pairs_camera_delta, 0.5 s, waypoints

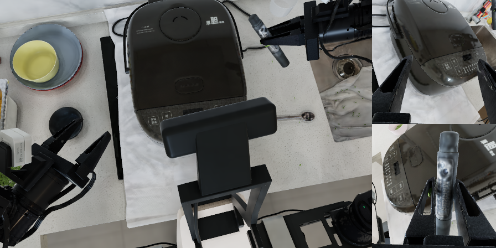R 156 -163 547, -91 5 41, 21 -80 56, 19. L -166 13 500, 52 -74 43, 81 27 -52, 70. Camera 789, 0 -24 -97

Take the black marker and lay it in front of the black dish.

R: position x=-110 y=+36 z=-52 rotation rx=-5.9 ry=-14.9 rz=+17.8 grip=-12 | L: position x=+82 y=-45 z=+1 rotation rx=-0.6 ry=+13.3 rz=+10.9 grip=-12
